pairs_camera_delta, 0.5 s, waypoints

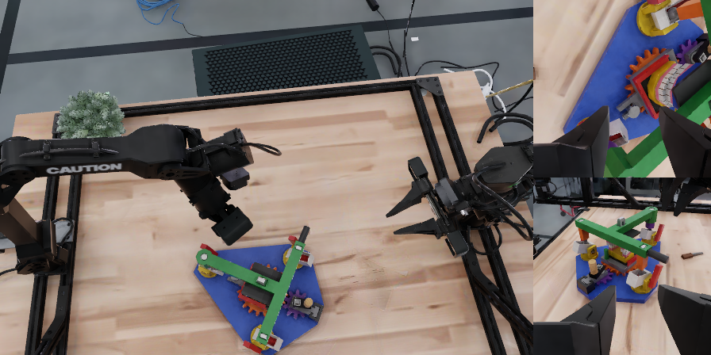R 232 80 725, -89 41 20, -30 -86 40, 29. L -68 96 771, 35 63 69, 54 47 -70, 31. Camera 884, -2 -41 -91

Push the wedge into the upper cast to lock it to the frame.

R: position x=+0 y=+0 z=+0 rotation rx=+0.0 ry=+0.0 rz=-0.1 grip=-1 | L: position x=-14 y=-24 z=+44 rotation rx=-17.0 ry=-24.2 rz=-21.6
